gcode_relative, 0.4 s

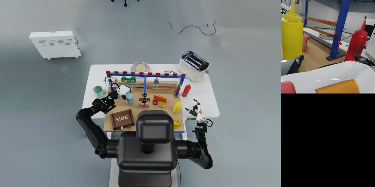R 440 -378 102, 69 73 4, 71 -68 18, 95, tips -47 91 189, -47 207 191, -51 123 149, -71 125 142, -93 128 136. L 493 150 114, -13 -48 -87, 97 -25 0, 73, tips -1 118 174, 0 211 181, 17 140 131, 32 150 122, 53 158 115. Camera -172 33 1299, 51 1 -86, 3 -100 0

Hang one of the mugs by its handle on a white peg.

T2 G91 G1 X-0.1 Y-0.1 Z-0.4 A0.0 B0.0 C0.0 S26.6
